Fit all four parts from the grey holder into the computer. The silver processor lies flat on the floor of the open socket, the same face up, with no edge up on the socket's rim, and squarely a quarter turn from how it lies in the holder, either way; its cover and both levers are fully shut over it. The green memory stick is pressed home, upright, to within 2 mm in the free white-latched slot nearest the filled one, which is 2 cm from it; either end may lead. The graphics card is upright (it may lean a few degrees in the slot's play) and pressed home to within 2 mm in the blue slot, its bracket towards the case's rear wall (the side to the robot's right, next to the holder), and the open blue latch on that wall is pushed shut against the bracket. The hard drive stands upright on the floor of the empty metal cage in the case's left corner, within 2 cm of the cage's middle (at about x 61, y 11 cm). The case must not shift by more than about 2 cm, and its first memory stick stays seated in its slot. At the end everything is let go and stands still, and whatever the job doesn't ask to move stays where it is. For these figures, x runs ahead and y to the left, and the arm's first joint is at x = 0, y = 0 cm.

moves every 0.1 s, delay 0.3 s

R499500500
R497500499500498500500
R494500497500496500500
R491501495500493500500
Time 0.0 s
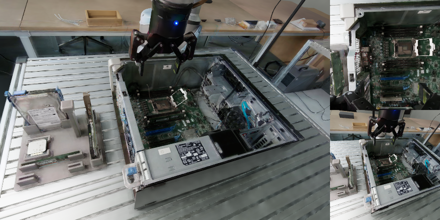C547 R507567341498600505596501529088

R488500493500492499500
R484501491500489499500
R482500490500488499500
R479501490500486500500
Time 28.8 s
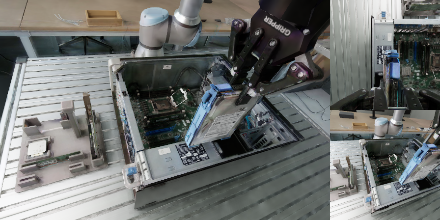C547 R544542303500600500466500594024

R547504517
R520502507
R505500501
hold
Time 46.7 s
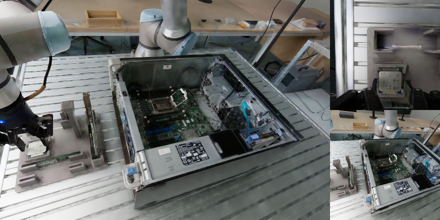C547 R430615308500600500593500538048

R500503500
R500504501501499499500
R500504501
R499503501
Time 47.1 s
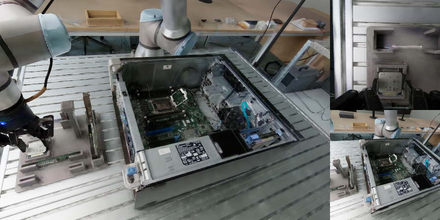C547 R430616308500600500593500538048

R499503500
R498503500
R499503500
R499502500
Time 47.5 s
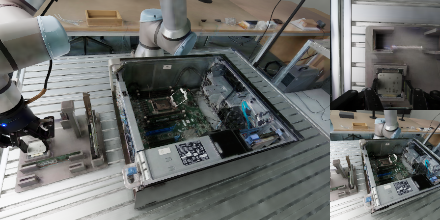C547 R430618308501600501592499539048

R499502501
R499502501
hold
hold
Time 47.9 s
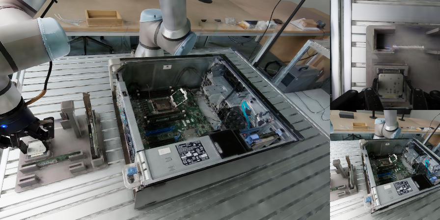C547 R430618308501600501592499539048

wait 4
R500500500500500500488
R501500500500500500488
R501500500500500500490
R501500500500500500495
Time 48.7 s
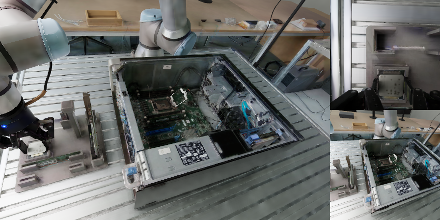C547 R430619308501600501592499539048

R500500500500500500495
R500500500500500500495
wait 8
R501492500
R501484500
R500469500
R499460499
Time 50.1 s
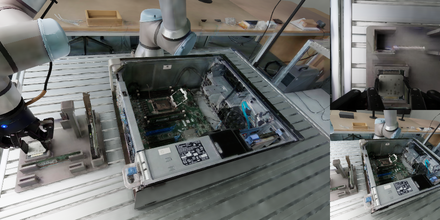C547 R430619308501600501592499539042

R499447499
R499440499
R503434501
R507435503
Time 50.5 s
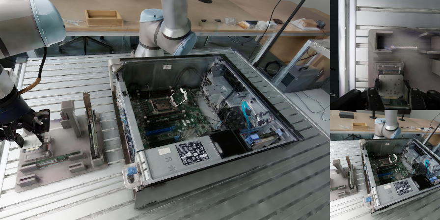C547 R430608308501600501592499539042

R518440509
R528445512
R533454515
R532461515
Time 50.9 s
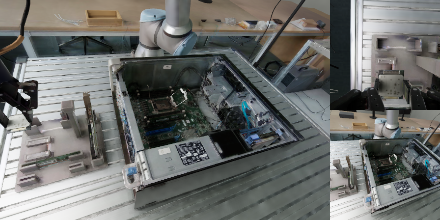C547 R431589309501600501592499539042

R519478509
R508490504
hold
hold
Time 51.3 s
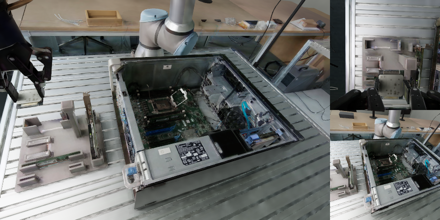C547 R442570314501600501592499539042

R505498501500499500490
R517496504500493500490
R535494509500485500490
R552492515500476500490
R565492522500469500490
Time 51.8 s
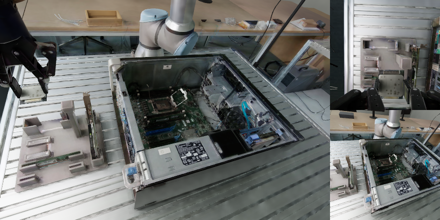C547 R444569315501600501592499540042

R573493529499463500490
R578495536499460500490
R580497542499458500490
R579500547500456501490
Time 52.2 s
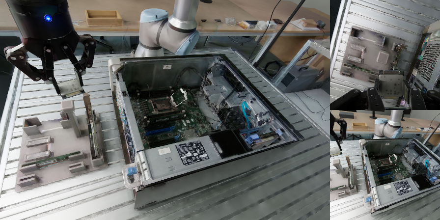C547 R463567321501600501575499566042

R574503551500456501490
R566507553500458500490
R557509552499461500490
R548510547499465500490
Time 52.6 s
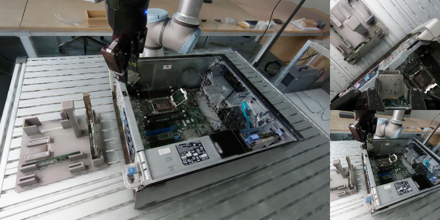C547 R492566337500600501530499595042

R538509540499470500490
R527508531500478500490
R516506520500486500490
R507502509500494500490
